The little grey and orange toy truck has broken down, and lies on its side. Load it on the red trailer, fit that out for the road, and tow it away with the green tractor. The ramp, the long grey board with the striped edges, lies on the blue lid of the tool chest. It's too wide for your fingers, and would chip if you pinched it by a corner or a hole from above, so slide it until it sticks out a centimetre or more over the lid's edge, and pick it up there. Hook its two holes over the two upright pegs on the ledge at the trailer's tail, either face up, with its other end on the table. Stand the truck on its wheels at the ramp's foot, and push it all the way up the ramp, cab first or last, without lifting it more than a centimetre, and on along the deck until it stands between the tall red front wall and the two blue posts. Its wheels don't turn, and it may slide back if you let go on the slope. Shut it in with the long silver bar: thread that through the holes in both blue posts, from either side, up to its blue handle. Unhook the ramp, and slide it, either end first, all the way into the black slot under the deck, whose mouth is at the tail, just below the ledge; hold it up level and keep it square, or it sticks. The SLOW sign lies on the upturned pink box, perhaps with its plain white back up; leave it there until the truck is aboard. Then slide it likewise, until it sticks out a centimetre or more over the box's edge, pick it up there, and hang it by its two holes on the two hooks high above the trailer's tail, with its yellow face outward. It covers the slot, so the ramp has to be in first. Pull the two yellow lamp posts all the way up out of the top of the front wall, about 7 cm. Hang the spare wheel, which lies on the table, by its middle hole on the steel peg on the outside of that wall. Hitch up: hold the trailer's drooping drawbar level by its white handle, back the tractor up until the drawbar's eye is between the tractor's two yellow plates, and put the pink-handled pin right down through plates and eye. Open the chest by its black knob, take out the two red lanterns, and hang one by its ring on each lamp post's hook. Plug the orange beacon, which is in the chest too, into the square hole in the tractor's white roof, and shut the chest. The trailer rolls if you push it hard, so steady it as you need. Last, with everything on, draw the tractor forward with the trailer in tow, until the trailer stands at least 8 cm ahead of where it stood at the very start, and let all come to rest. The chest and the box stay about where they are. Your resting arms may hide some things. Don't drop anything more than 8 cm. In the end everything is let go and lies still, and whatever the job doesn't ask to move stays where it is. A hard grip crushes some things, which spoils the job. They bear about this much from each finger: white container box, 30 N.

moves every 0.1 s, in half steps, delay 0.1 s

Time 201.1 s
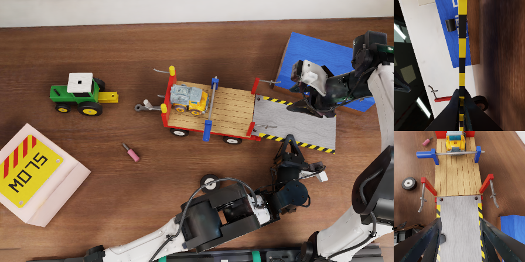C569 R556678340433573515522501597049 L563709328518502598485599501004

L504438502500498483496
L504446502504498488496
L503462501504498495496
L501470502
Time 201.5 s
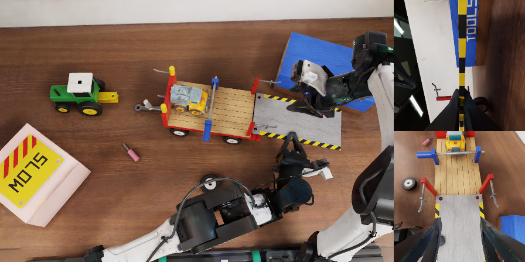C569 R556678340433573515522501597049 L563705328518502598492600500004

L501470502
L503470501
L503470501
L503474501
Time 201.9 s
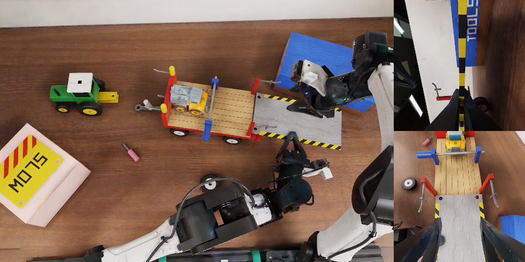C569 R556678340433573515522501597049 L564703328518501598493600500004

L501482502
L501490502
L503494501
L503496501
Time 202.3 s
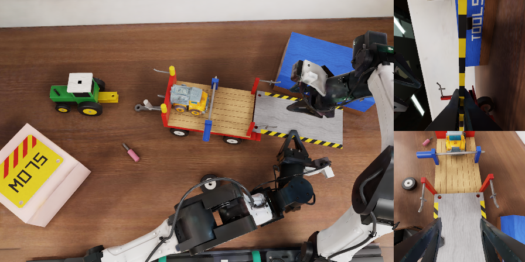C569 R556678340433573515522501597049 L563702328517500599492600501004

L503496501
L503496501
L503496501
L518496498498500494496
L533494495499500491496
L537502494498498489496
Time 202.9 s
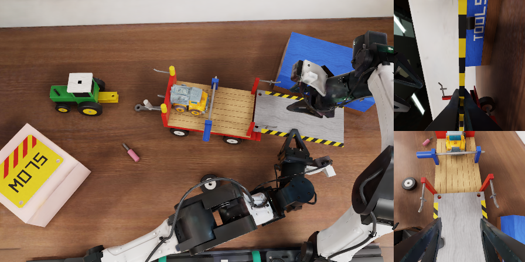C569 R556678340433573515522501597049 L565698329516499599495600502004

L536520490496500491496
L526552485495500496496
L516578484494502502496
L508590487493502507496
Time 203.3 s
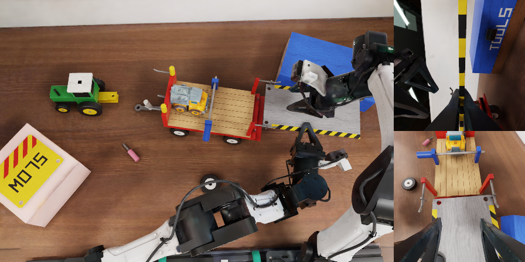C569 R556678340433573515522501597049 L570693329514496599504600503004

L503586491494502509496
L503574491495502506496
L502570492496502505496
L500572490496502505496
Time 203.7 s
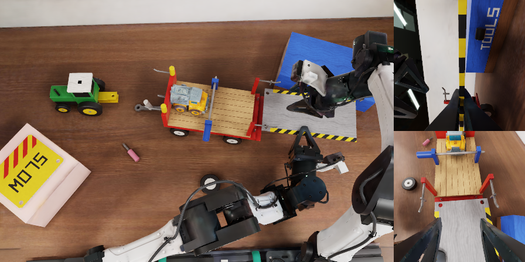C569 R556678340433573515522501597049 L569697329514497599503600502004

L500576490496502508496
L502572492496502508496
L502564492496504508496
L502558492496504508496
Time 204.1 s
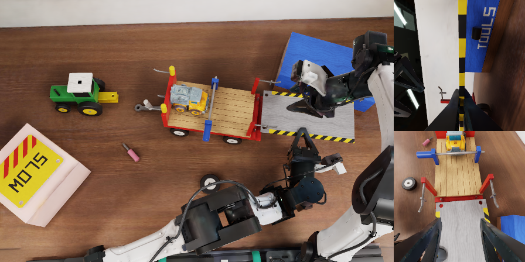C569 R556678340433573515522501597049 L569700329514497599503600502004

L502556492496504508496
L502556492496502508496
L502556492496504508496
L502550492496502508496
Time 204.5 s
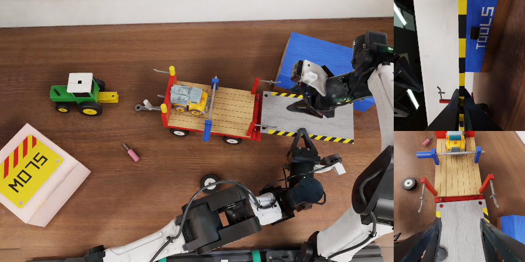C569 R556678340433573515522501597049 L569703329514498599501600502004

L503534493
L503516493
L504506495
hold
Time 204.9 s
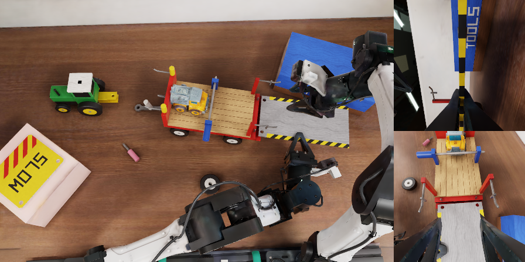C569 R556678340433573515522501597049 L569706328515499599500600500004

hold
hold
hold
hold
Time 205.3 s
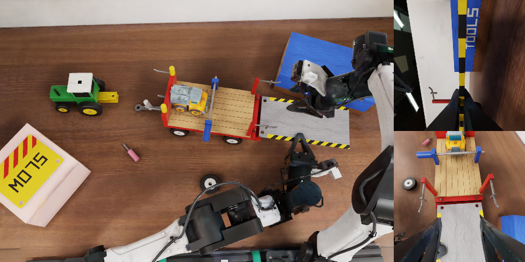C569 R556678340433573515522501597049 L569707328515500599500600500004

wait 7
L497502499
L494504499500502500496
L492506498
L491508497
L491508497
L491510497
L489510498
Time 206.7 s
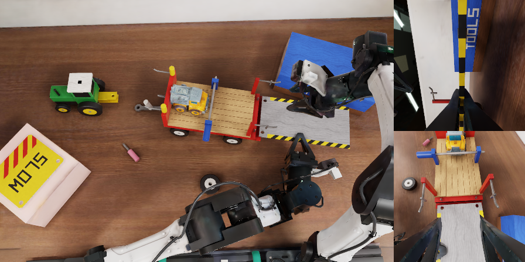C569 R556678340433573515522501597049 L569707328515500599500600500004

L491510497
L492510498
L496502501
hold
